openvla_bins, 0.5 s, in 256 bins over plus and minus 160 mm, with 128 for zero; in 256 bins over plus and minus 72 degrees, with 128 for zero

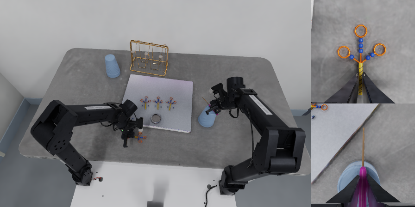R 272 16 885, -25 17 95, 86 -41 30, 8. L -113 161 907, 24 56 79, -4 82 -56, 4. Camera 853, 2 -57 -82

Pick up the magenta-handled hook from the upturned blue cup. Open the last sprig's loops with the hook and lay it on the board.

128 122 118 127 128 128 0 129 118 111 127 128 128 0
